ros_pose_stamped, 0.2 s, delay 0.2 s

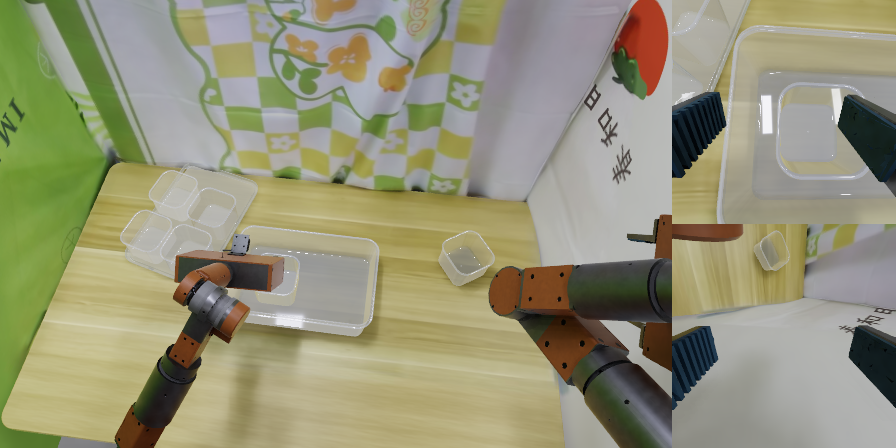R 383 -363 378, 56 0 -83, 83 0 56, 88. L 489 185 99, 58 -6 -81, -2 -100 6, 77. Camera 67 -24 953, 52 6 -85, 12 -99 0
right_pose: {position: {x: 0.3828, y: -0.3626, z: 0.3777}, orientation: {x: 0.675, y: 0.676, z: 0.208, w: 0.208}}
right_gripper: {position: 0.0880}
left_pose: {position: {x: 0.4885, y: 0.1846, z: 0.0994}, orientation: {x: 0.953, y: 0.001, z: 0.303, w: 0.030}}
left_gripper: {position: 0.0769}

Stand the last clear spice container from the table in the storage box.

left_pose: {position: {x: 0.4887, y: 0.1842, z: 0.1250}, orientation: {x: 0.953, y: 0.001, z: 0.302, w: 0.031}}
left_gripper: {position: 0.0880}
